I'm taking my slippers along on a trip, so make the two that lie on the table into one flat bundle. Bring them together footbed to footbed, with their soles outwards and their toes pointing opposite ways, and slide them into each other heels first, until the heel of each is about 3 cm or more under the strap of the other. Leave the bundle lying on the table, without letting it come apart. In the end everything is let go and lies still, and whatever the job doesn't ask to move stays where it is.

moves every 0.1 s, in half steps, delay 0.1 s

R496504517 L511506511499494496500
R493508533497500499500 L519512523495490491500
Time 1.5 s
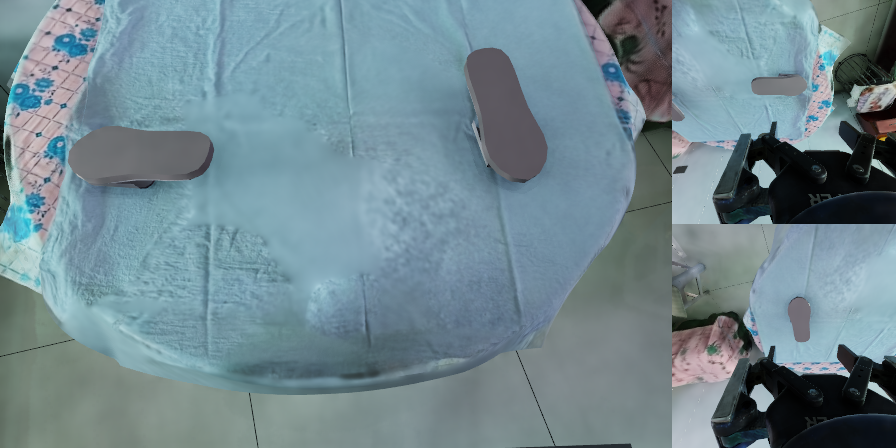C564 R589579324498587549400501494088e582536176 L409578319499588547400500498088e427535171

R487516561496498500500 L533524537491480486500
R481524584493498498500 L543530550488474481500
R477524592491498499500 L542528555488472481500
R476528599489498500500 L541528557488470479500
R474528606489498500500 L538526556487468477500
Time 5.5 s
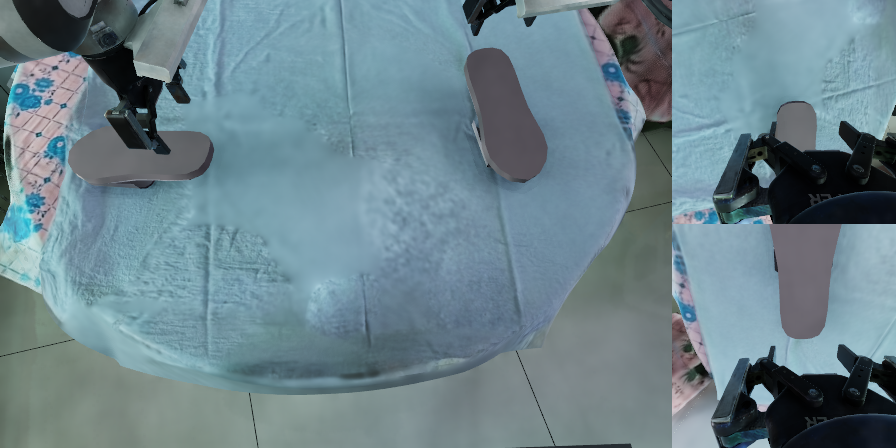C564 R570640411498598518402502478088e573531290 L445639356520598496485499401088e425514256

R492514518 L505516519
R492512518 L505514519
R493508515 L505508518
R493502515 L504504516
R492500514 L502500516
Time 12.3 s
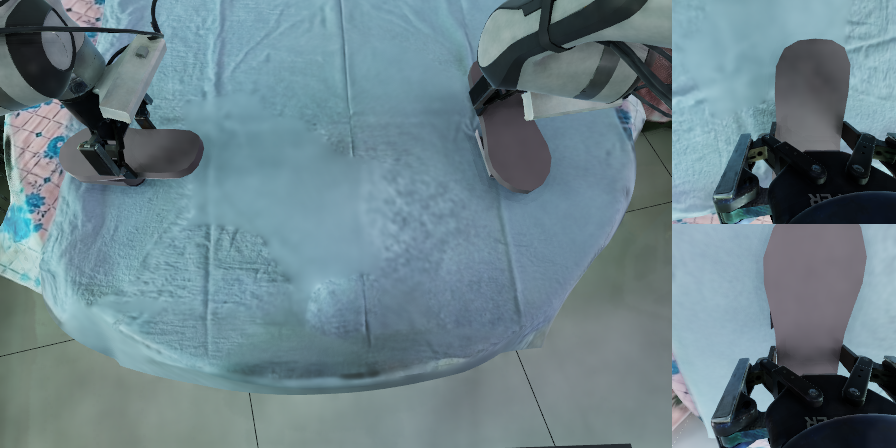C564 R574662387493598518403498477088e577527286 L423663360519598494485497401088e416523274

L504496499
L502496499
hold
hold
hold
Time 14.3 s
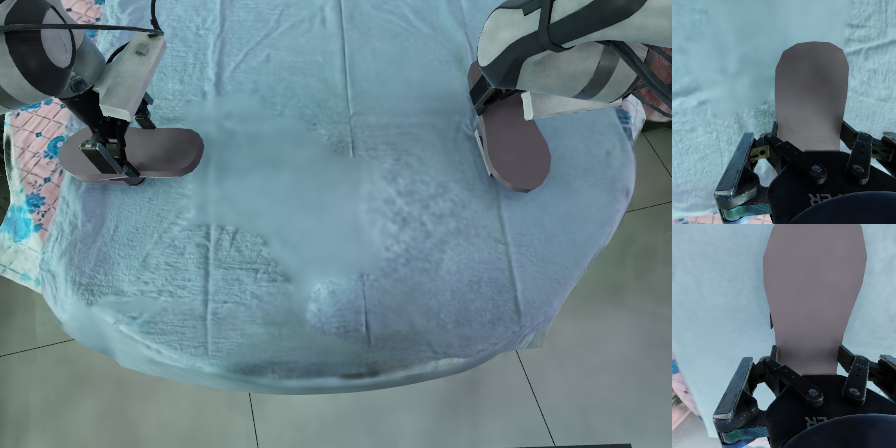C564 R574662388493598519403498477083e577527286 L424663360520598494485497401084e416522273

hold
hold
R500486500 L501480502
R497470497 L503460501
R484442487498500511490 L513434506505508490490
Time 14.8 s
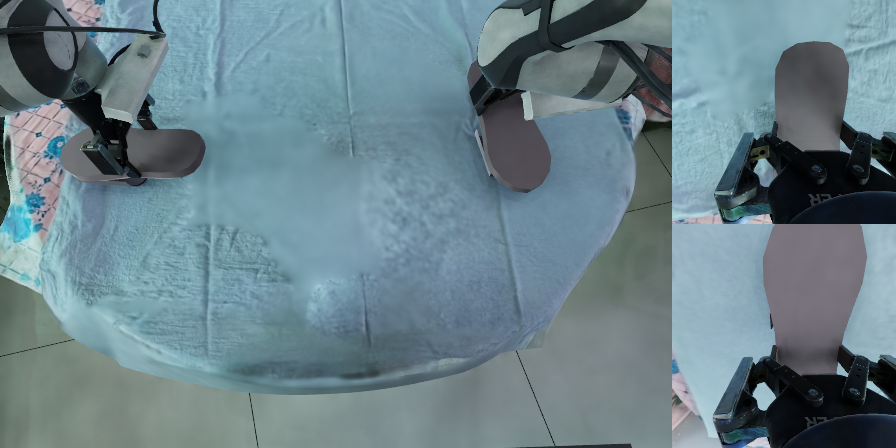C564 R574662388493598519403498477083e577526285 L425662361520598495485498401084e416522272

R472414477495498521490 L524412508507516478490
R460398464493496533490 L537406507511526468490
R457390454491496538490 L540410510515530462490
R455396449490496540490 L542422514517532459490
R455408442490496540490 L542434516519532459490
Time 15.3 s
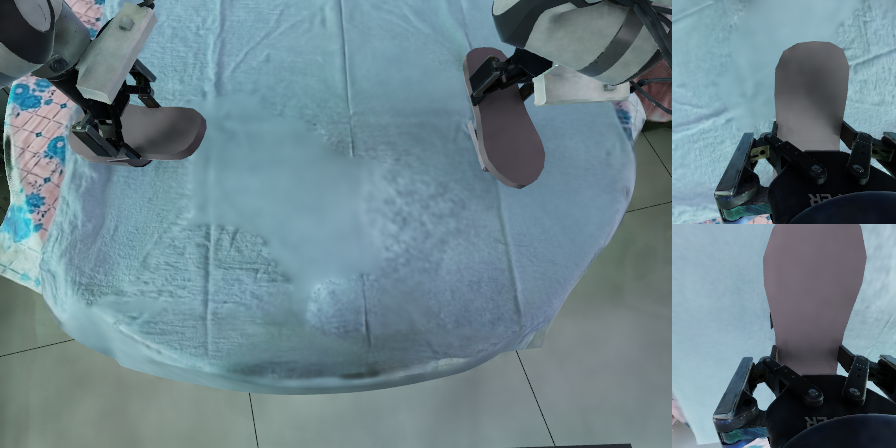C564 R568653385477596515405481477083e579523281 L430650362532595499474508404084e417519267

R449420440490496540490 L546442521520530458490
R449428438490496540490 L550444524523530459490
R448434436488496541490 L550444526525530458490
R448436436488496541490 L553444527527530458490
R448436436488496541490 L554444529529528459490
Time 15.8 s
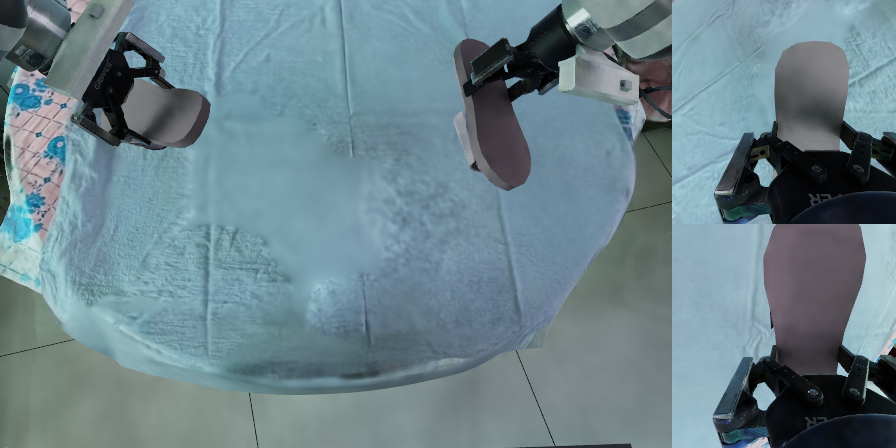C564 R558642376449586507416451478083e582519274 L439641364555583504460531414084e416518265

R446438437488496541490 L553446531531526458490
R445438435488496541490 L555448532533526457490
R445440435487496539490 L555452532533524457490
R445442435487496539490 L555454537535522457490
R443442434487496539490 L555458539537522458490
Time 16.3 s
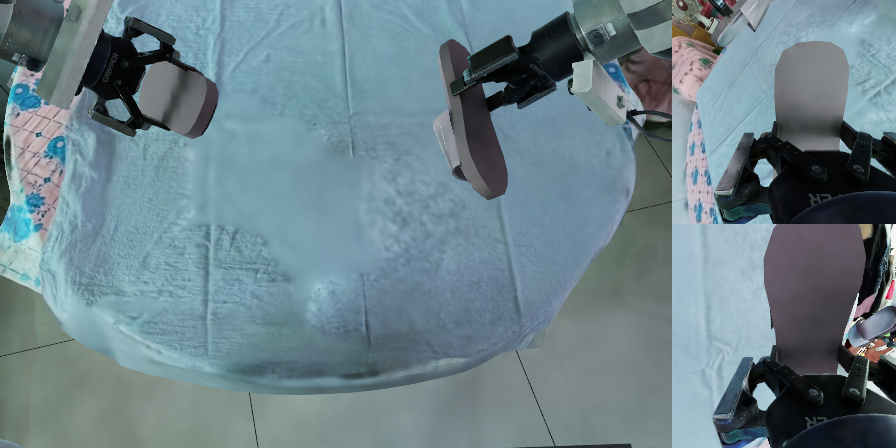C564 R548636369429571500431431480083e584519273 L448634366571570509457554427084e414518264

R443444434487494539490 L557460543539520457490
R441446435485494540490 L557462543539520457490
R442450437485494540490 L558462544541518456490
R440454439485494540490 L558460544541516456490
R439458442483494541490 L558460546543514456490
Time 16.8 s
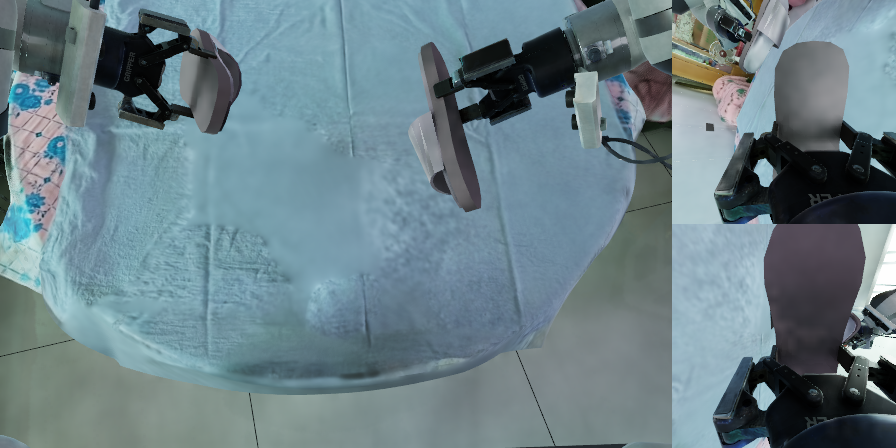C564 R537629360414550493452414484083e585519273 L459629369585551513462577448084e412520267

R438462444484492542490 L560458546543512456490
R435466448482492543490 L560458546545510455490
R433470448482492543490 L562458545545508455490
R431470449482492543490 L564458544548504456490
R432472451481490541490 L562458545546502457490
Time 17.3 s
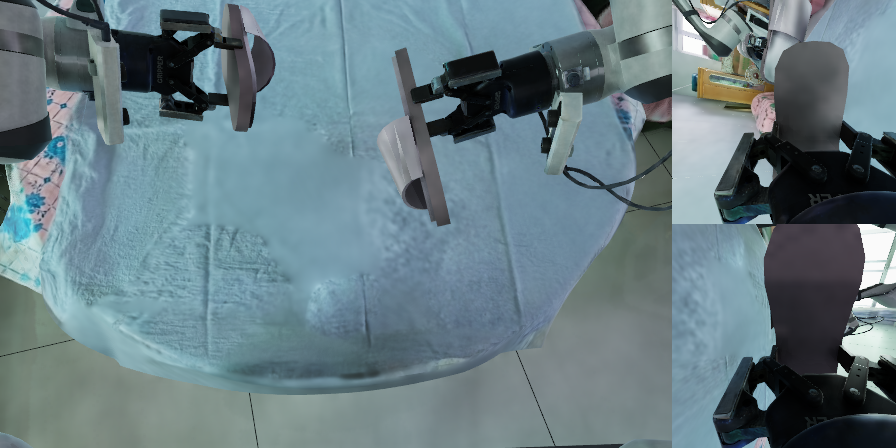C564 R523623350404523486478403491083e586521277 L472625372595526517478594475084e408524274

R450476464486492531490 L544464541534500466490
R456478470487492527490 L538466539529500470490
R460476474489494521490 L531464537525498471490
R462474478490494519490 L531464537525498471490
R464476479491494516490 L528466534522498474490
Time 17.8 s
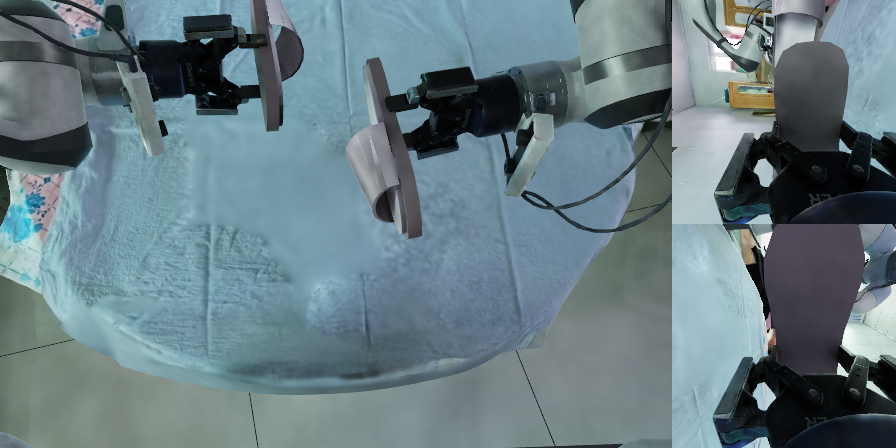C564 R515622346402507483493400496083e587525282 L481623373597513518489599490084e406528279

R471480481492494514490 L521468533519498478490
R477482483494494511490 L517470532514498480490
R480484486495494508490 L517470532511498483490
R481484488494496507490 L517472532509498484490
R481484488495496504490 L518472532508496486490
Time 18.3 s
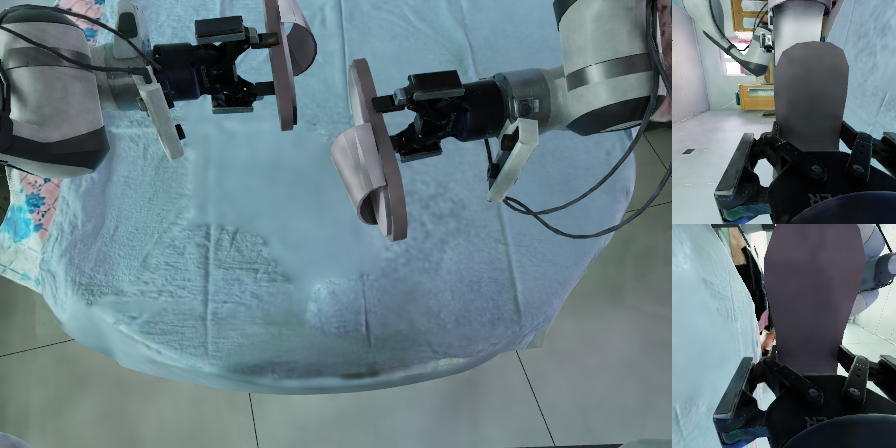C564 R510621345402501482499400498083e587526284 L485622374598507518494600497084e405530281

R478484487495494504490 L520474531506496487490
R480486486494494502490 L518476530506496487490
R484488487496494501490 L513480527506498489490
R489490489496496501490 L507482529506498489490
R492490490496496501490 L502482529505496490490
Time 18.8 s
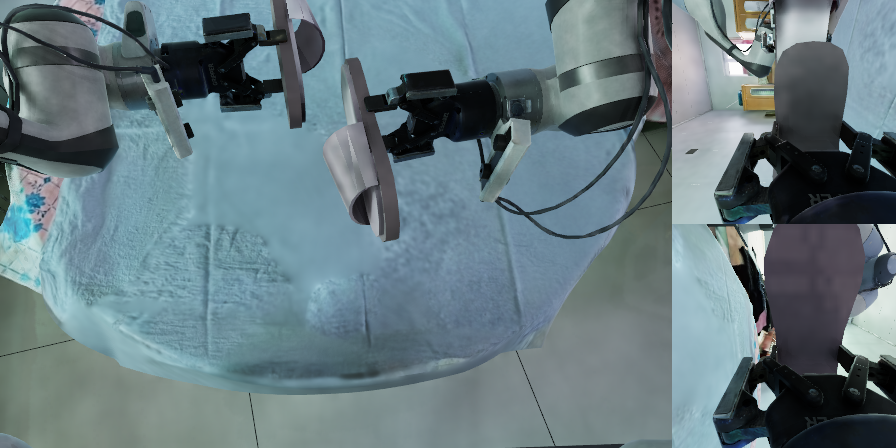C564 R508620344402500482500400498083e586526284 L488621374598505518496600497084e405531281

R495490491 L502482529505496490490
R495490491496496501490 L502482529505496490490
R495490491496496501490 L502484527505498490490
R497492493 L501488519503498492490
R498494494 L498492511502500495490
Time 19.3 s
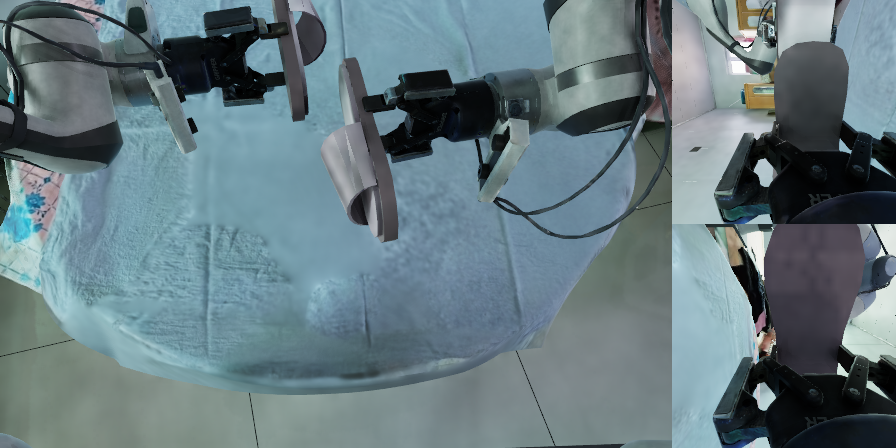C564 R507620344402499481501400498083e586526284 L488620377598502520498600499084e405531282

R500496496 L497494503
R501496497 L497494497
L498496494
L498496494
L500498494
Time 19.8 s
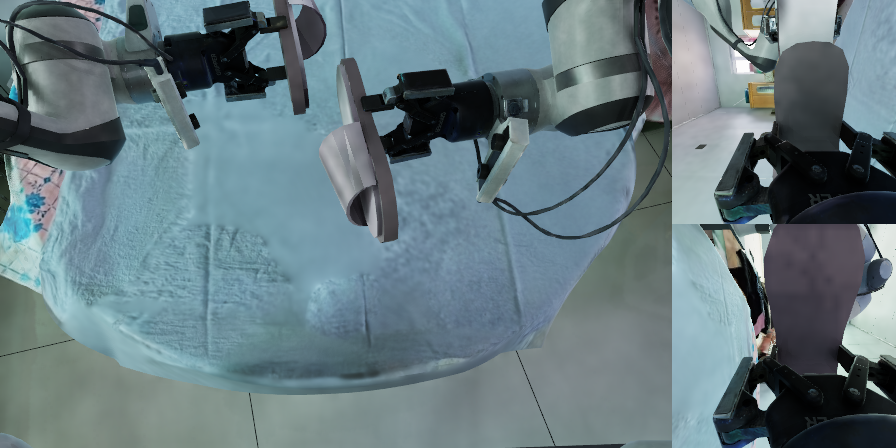C564 R507619343402499480502400499083e586526284 L488619378598500520501600500084e404533284

L500500494
L499500492
L499500492
L499500492
L499500492
L499500492
L499500492
L499500492
L498500494
L498500494
L499500496
hold
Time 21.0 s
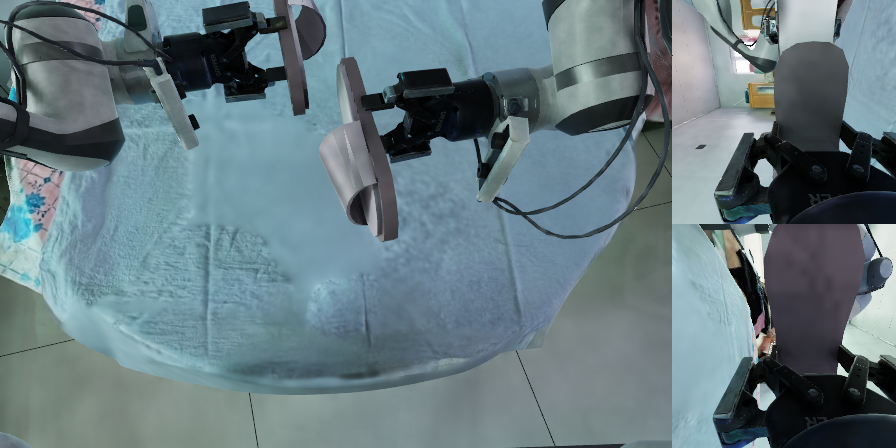C564 R507619344402499480502400500083e586526284 L488619378598500520500600500084e404533283

hold
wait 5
R494502502 L506502498
R487504505 L512504498503502501490
R478504509 L523504493
R468504512 L533504492
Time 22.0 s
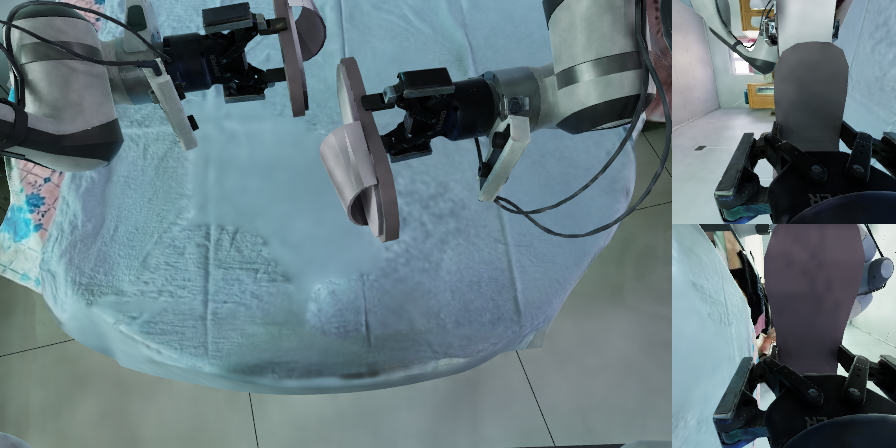C564 R507619343402499480501400499083e586526284 L488619377598500519500600500084e404532283

R463504516 L537504490
R461504521 L538504492
R463506527 L534504494
R465506532 L529504493
R470508539501506502490 L524502491
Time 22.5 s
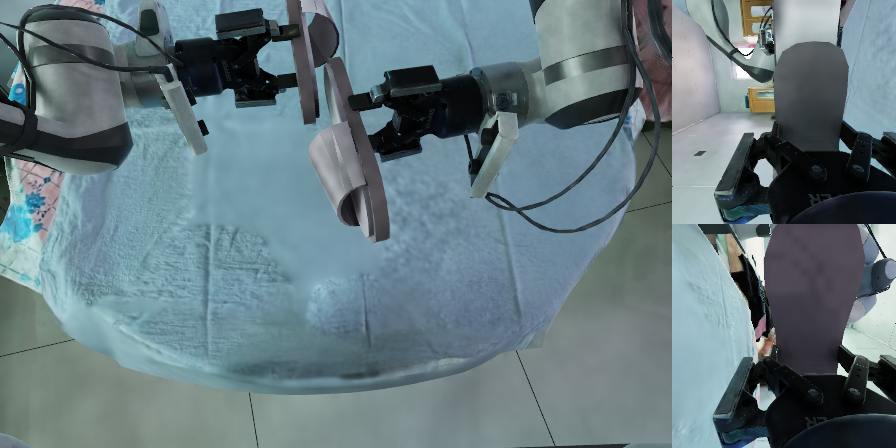C564 R503618343403501477500400499083e585526284 L493619374599500516500600500084e405532283

R472508545499508503490 L522502490500494500490
R474510549499508503490 L519500488500492500490
R474510550498508505490 L517498487500492500490
R475512552498508505490 L516496485501492502490
R476514554496508506490 L514494486501492502490
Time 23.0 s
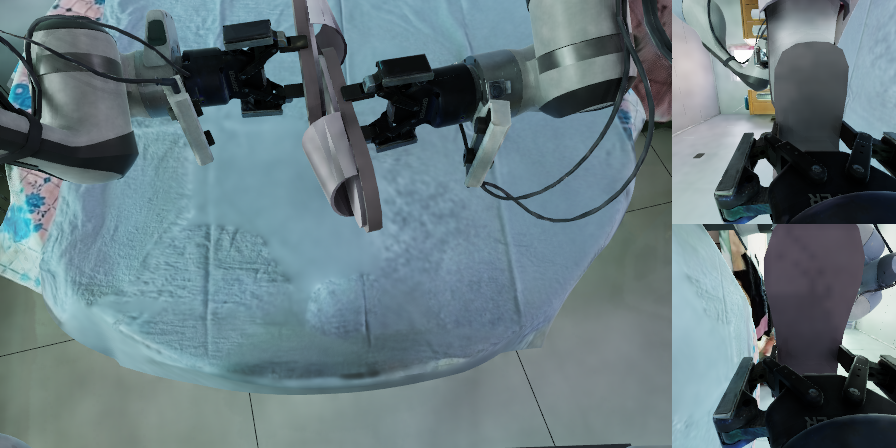C564 R501617346403503477498400498083e584526284 L495620370599500516500600500084e406531282

R475516557496506506490 L514492482500492500490
R473516559497506508490 L514492480502492499490
R472518562498506507490 L515492477502492499490
R472518562498506507490 L515492473502492499490
R475518557498506505490 L514494475
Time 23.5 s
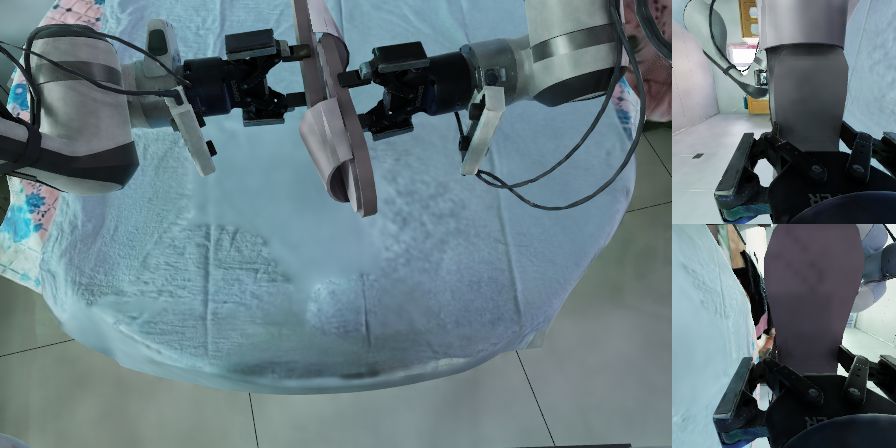C564 R500617351403502477498400498083e584528287 L496620366598501517499600500084e408529280

R476516561498508505490 L519494467
R479514562498508505490 L523496464
R479512562498508505490 L523498464
R477510562500506500490 L524500461502500506490
R477508564502506493490 L523502459500500511490
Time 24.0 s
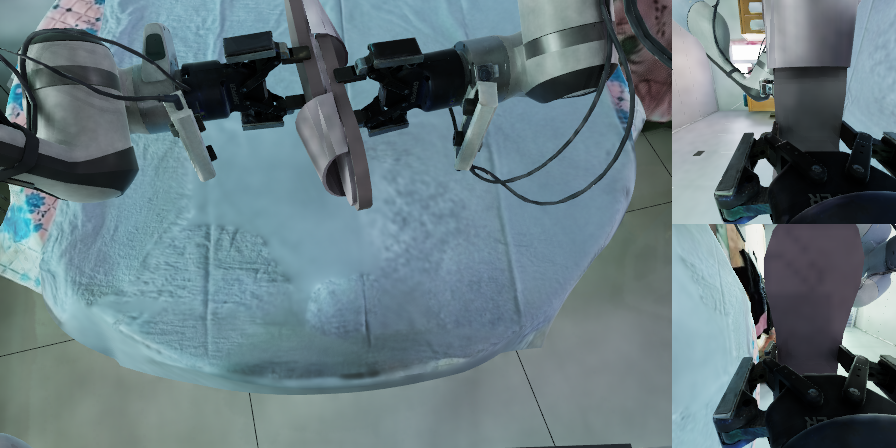C564 R499618354403502477499400499083e584530289 L496619365598501519499600499084e409527278

R478508560502506493490 L522502462500500511490
R479508557500508506490 L526502460501500497490
R481508557497508520490 L529504459504502483490
R481512557497508514490 L533506457502504489490
R482512560498510507490 L533508462500504496490
